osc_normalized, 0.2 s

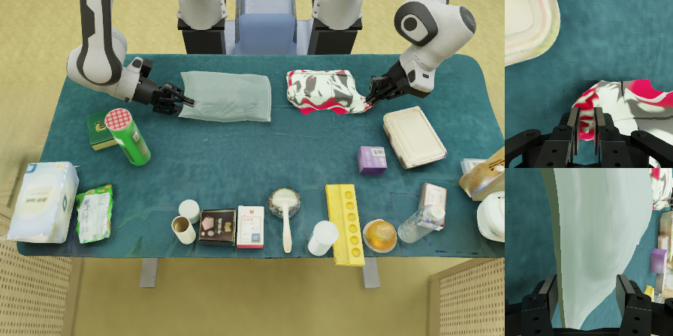R 445 -263 53, 6 87 -49, 4 49 87, 45. L 413 308 51, 1 -41 -91, 1 -91 41, 11. Camera 1098 -63 943, -45 0 -89, 0 100 0

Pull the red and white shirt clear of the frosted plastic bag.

[0.029, -0.172, -0.007, 0.000, 0.000, 0.000, 0.83, -0.057, 0.179, 0.000, 0.000, 0.000, 0.000, 1.00]
